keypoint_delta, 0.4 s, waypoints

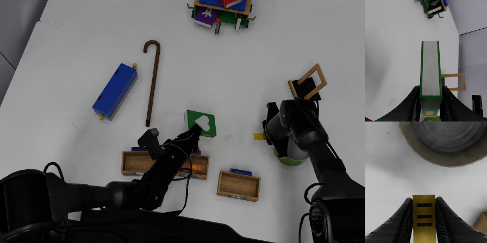R 240 854 312, -2 99 12, 14 13 -98, 19. L 28 787 299, 50 35 80, 47 -88 9, 18. Camera 944, 0 92 38, 100 0 0

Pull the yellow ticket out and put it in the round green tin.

R569502500542502467545493505 L413478513494564471515531462
